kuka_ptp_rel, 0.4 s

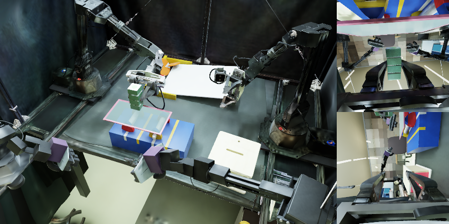R joints -40 5 52 74 100 -59, -49 -204 185, -94 34 -1, 0 -1 -100, 62. L joints 3 12 19 -79 82 -57, -201 84 226, -97 -4 -22, 4 -100 3, 37. Camera -799 -279 800, 68 27 -68, 37 -93 0

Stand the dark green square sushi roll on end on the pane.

R: PTP_REL {A1 0.00, A2 0.00, A3 0.01, A4 0.00, A5 -0.05, A6 0.14}
R: GRIP(62.3)
L: PTP_REL {A1 -0.17, A2 0.99, A3 -0.05, A4 1.76, A5 -1.32, A6 -0.47}
L: GRIP(0.0)
